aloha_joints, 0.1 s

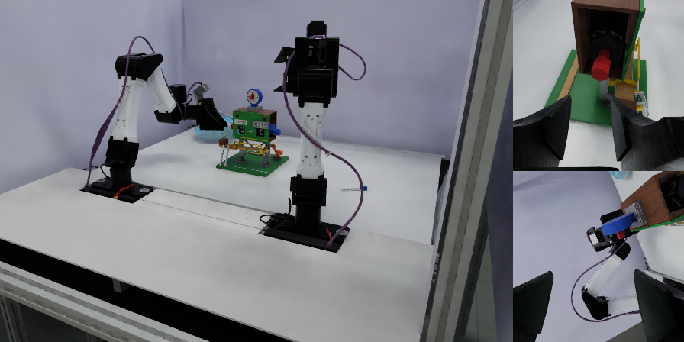R joints 18 77 75 -24 -27 88, 342 -75 331, 61 69 -40, -40 -17 -90, 90. L joints 4 111 49 61 83 -1, 388 164 136, 20 -98 -1, -98 -20 3, 43. Camera -878 -591 513, 84 41 -36, 44 -90 0
[0.068, 1.933, 0.853, 1.072, 1.448, -0.020, 0.45, 0.316, 1.350, 1.306, -0.420, -0.478, 1.532, 0.94]

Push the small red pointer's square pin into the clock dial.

[0.061, 1.916, 0.851, 1.050, 1.460, 0.013, 0.46, 0.316, 1.350, 1.306, -0.420, -0.478, 1.532, 0.94]
